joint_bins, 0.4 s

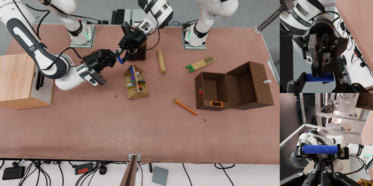R joints -27 34 52 -111 72 95 -50, 429 -85 401, -47 86 18, 5 23 -97, 5. L joints -34 10 -21 -115 146 146 -47, 473 -75 405, 78 -61 -11, 4 23 -97, 58. Camera 836 32 936, -32 -1 -95, -2 100 0

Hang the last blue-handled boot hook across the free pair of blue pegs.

129 129 127 130 126 127 129 0 128 127 128 127 128 128 127 222
